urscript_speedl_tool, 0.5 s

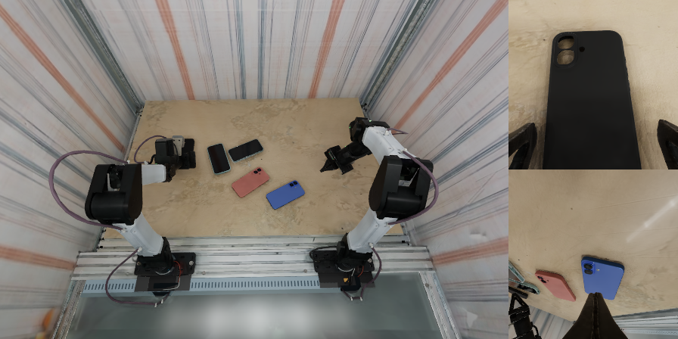R 259 751 428, -50 87 -1, 46 25 -85, 0. L -308 820 534, 2 70 72, 100 -2 -1, 93. Camera 849, 0 87 50, 100 0 0

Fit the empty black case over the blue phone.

speedl(in_tool([-0.001, 0.000, 0.000, 0.01, 0.00, 0.00]), a=5) # right
rq_move(255) # right
speedl(in_tool([0.002, -0.001, 0.000, 0.00, 0.01, 0.00]), a=5) # left
rq_move(0) # left
